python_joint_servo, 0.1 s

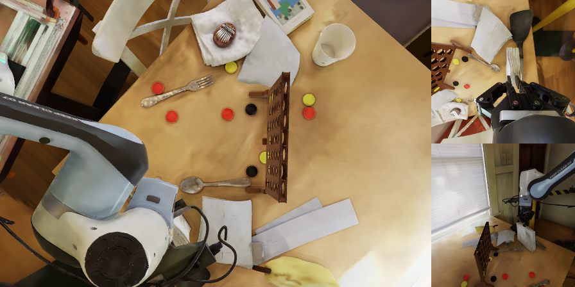R joints -9 13 2 -119 -2 132 -151, 575 -77 189, 0 -1 -100, -57 -82 0, 18. Camera 626 81 921, -2 4 -100, 91 42 0
arm.servo_j([-0.160, 0.223, 0.033, -2.082, -0.033, 2.310, -2.635])
arm.gripper.move(0.018)

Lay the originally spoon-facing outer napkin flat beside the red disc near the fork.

arm.servo_j([-0.163, 0.205, 0.038, -2.087, -0.019, 2.291, -2.660])
